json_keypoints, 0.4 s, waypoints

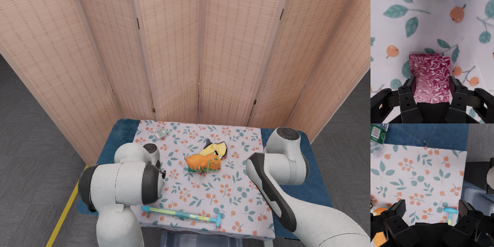R 331 -254 301, -2 0 -100, -100 3 2, 85. L 451 272 35, -1 7 -100, -7 100 7, 52. Camera -67 51 1134, 66 4 -75, 3 -100 -2
{"right": {"points": [332.6, -254.6, 421.0, 383.2, -255.8, 300.2, 278.3, -253.2, 301.8]}, "left": {"points": [452.2, 263.8, 154.7, 449.1, 307.7, 37.4, 453.9, 235.7, 32.6]}}

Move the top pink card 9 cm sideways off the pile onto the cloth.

{"left": {"points": [455.0, 345.5, 150.3, 452.6, 377.6, 30.5, 456.4, 315.3, 30.1]}}
